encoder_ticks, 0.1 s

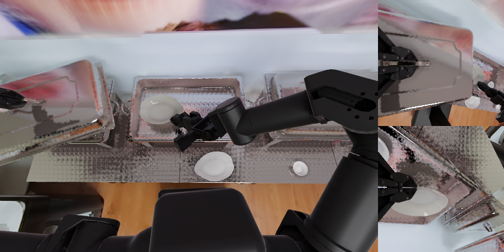R joints 56 -158 -42 -124 -51 16 -15, 425 96 215, 38 66 -65, 64 32 70, 2. L joints 26 105 35 -57 37 0 -101, 405 575 420, 16 -44 -88, -94 -33 0, 10. Camera 147 6 903, 33 3 -94, 0 -100 -3
2688,250,1575,636,1472,2225,1882,2,2347,3247,2451,1401,2466,2045,899,10

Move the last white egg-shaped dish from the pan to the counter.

2687,253,1571,637,1475,2225,1882,0,2347,3247,2451,1401,2466,2045,899,0
